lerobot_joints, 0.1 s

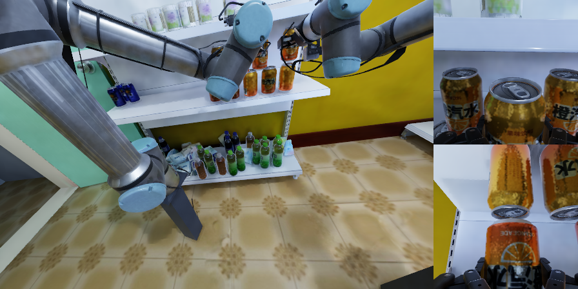R joints 130 -76 104 -188 -107 7, 524 20 898, 87 35 -34, -37 93 0, 67. L joints -139 -86 -123 -12 152 -217, 387 198 900, 90 31 -31, 33 -94 0, 67. Camera -261 41 997, 70 37 -61, 34 -92 -17
{"right_j1.pos": 129.8, "right_j2.pos": -75.6, "right_j3.pos": 104.1, "right_j4.pos": -187.6, "right_j5.pos": -106.9, "right_j6.pos": 6.6, "right_grip.pos": 76, "left_j1.pos": -138.6, "left_j2.pos": -85.7, "left_j3.pos": -123.5, "left_j4.pos": -12.0, "left_j5.pos": 152.0, "left_j6.pos": -217.3, "left_grip.pos": 76}

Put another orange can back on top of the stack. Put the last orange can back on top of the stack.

{"right_j1.pos": 131.9, "right_j2.pos": -74.2, "right_j3.pos": 102.5, "right_j4.pos": -187.0, "right_j5.pos": -109.9, "right_j6.pos": 7.8, "right_grip.pos": 31, "left_j1.pos": -135.6, "left_j2.pos": -87.3, "left_j3.pos": -122.4, "left_j4.pos": -7.6, "left_j5.pos": 149.4, "left_j6.pos": -213.2, "left_grip.pos": 30}
